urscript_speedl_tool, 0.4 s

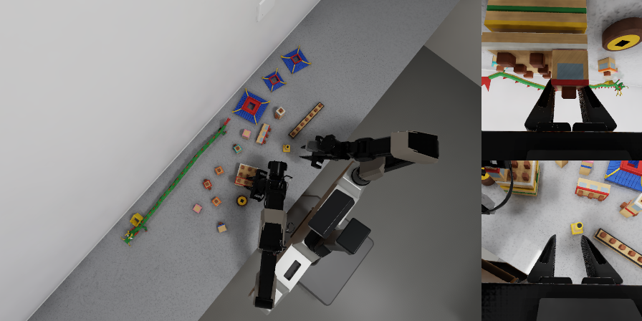R 255 1149 232, -69 71 14, 20 0 98, 37. L 24 1221 111, -63 76 18, -26 0 -96, 31. Camera 1303, 0 99 17, 100 0 0

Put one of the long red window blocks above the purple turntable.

speedl(in_tool([0.000, 0.000, 0.000, 0.00, 0.00, 0.00]), a=5) # right
rq_move(162) # right
speedl(in_tool([0.036, 0.008, 0.030, -0.06, 0.11, 0.08]), a=5) # left
rq_move(255) # left
